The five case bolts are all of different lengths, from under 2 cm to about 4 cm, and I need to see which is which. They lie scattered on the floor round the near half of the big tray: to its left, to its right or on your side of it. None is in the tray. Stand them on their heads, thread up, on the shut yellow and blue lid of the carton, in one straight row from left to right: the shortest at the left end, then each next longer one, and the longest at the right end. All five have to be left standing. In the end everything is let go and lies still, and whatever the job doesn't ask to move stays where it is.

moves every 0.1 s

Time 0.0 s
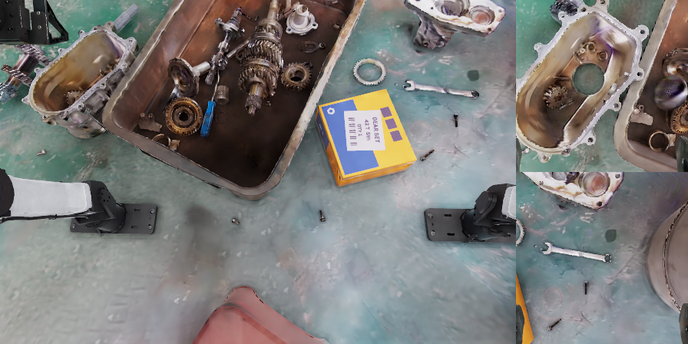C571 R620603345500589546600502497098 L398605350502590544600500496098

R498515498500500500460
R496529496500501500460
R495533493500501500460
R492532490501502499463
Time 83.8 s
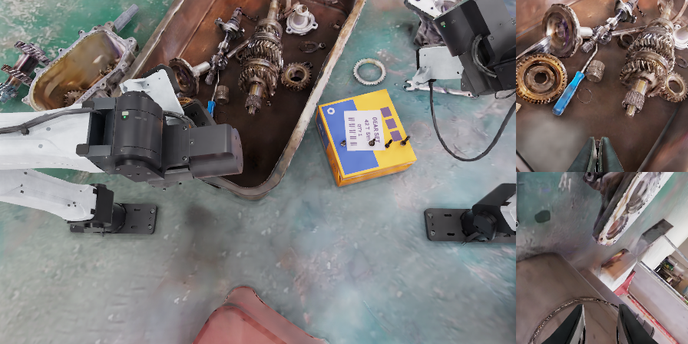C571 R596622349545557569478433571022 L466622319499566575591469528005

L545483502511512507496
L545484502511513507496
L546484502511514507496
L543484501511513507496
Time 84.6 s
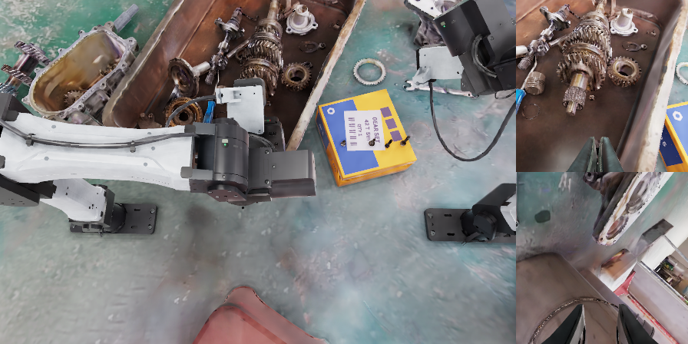C571 R596622349545557569478433571022 L496625318509553585599488497005

L542487500511513509496
L539487499510512508496
L539489499509510508496
L541489499509509507496
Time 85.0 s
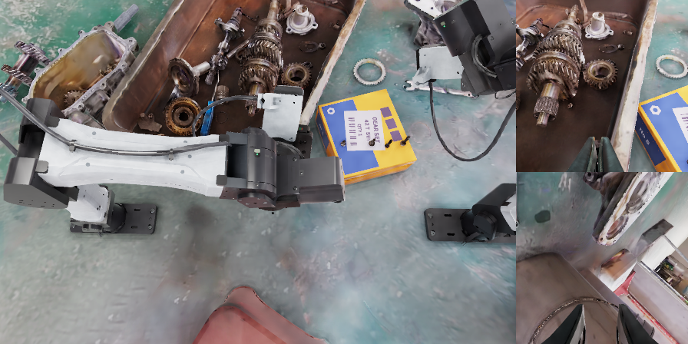C571 R596622349545557569478433571022 L508627319514548587599498485005

L536489498507507504496
L535492497506505503496
L539492498504503499496
L532490498503502497496
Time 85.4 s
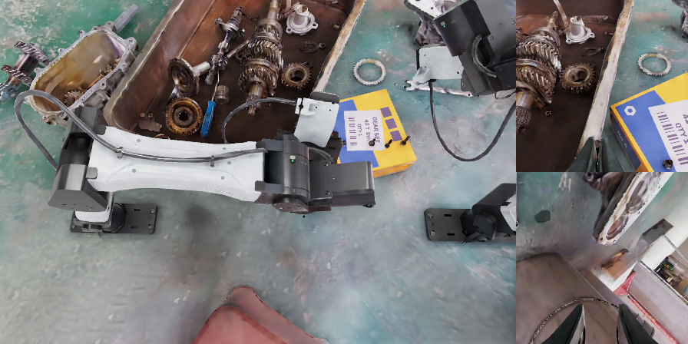C571 R596622349545557569478433571022 L518630318516546588598504481005

L531493497503501497496
L535494497502500496496
L538498497502500496496
L536503497502500497496
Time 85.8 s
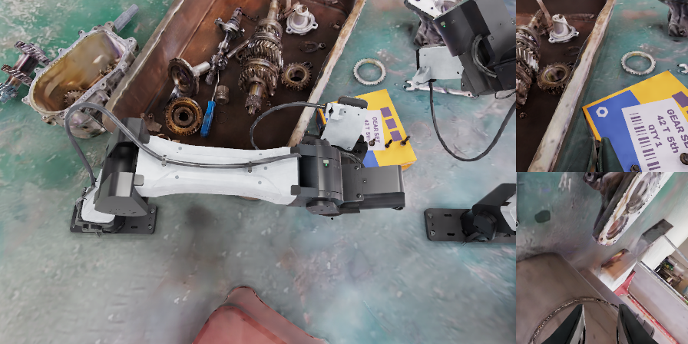C571 R596622349545557569478433571022 L530634318516545588598504480005

L532503497502500497496
L530501496502500496496
L527500496502500496496
L524500496502500496496
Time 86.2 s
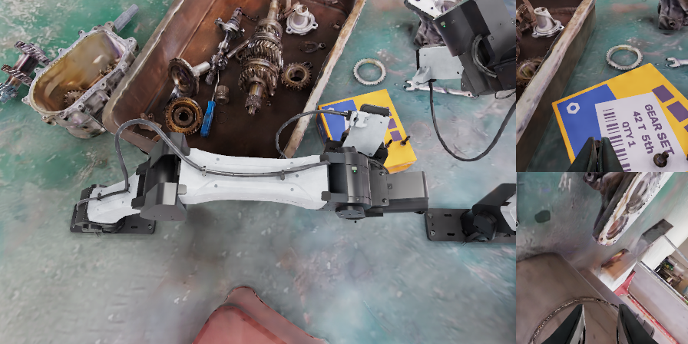C571 R596622349545557569478433571022 L539640318516545588598505480005

L516496496502500496496
L513495496502500496496
L512494497502500496496
L511494497502500495496
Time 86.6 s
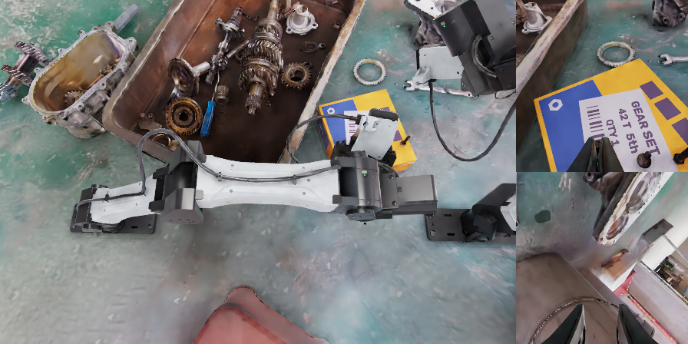C571 R596622349545557569478433571022 L543644318516545588598505480005

L509496497502500496496
L508495496502500496496
L509494496502500496496
L508492497502500496496
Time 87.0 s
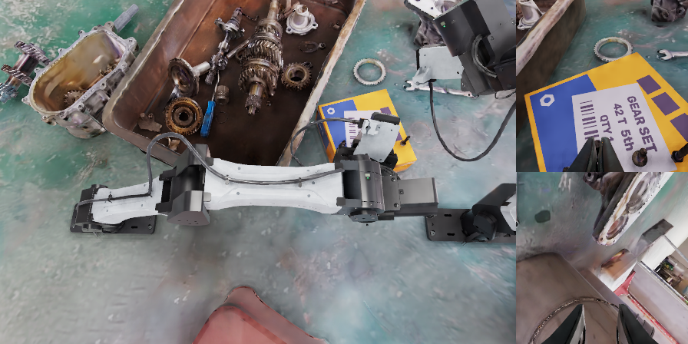C571 R596622349545557569478433571022 L545647318516545588598505480005

L508492497502500496496
L507493496502500496496
L505492496502500497496
L504491497502500497496
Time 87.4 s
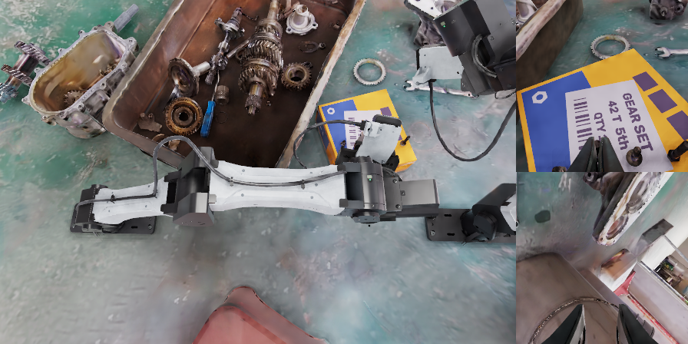C571 R596622349545557569478433571022 L546648318516545588598505480005

L504488497502500496496
L503487497502500496496
L503487496502500496496
L503487496502500496496
L503487497502500497496
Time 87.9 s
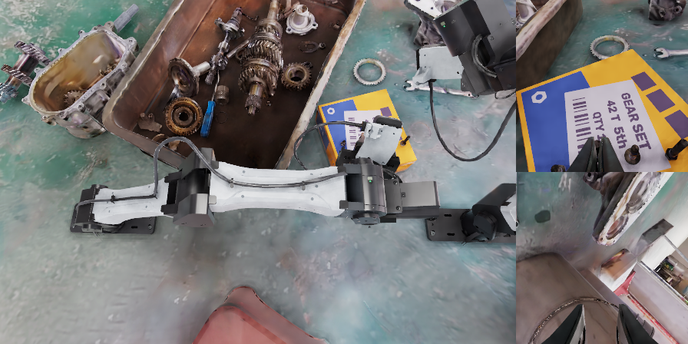C571 R596622349545557569478433571022 L546647317517544588598504480005

L503489498501500497496
L501494500
L499502501
L499503500
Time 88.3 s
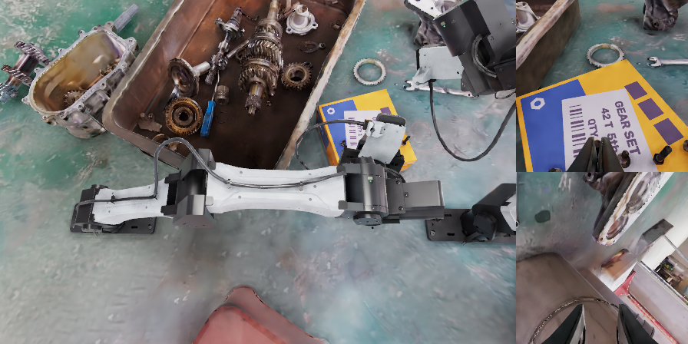C571 R596622349545557569478433571022 L547644317518543588598501480005

L499503500
L499503500
L500502500
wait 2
L499510500
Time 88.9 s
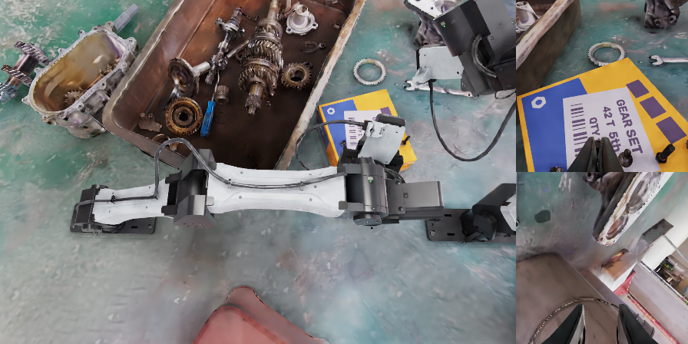C571 R596622349545557569478433571022 L547645317518543589598502480005

L499516500
L497516500
L496508500
L497503500
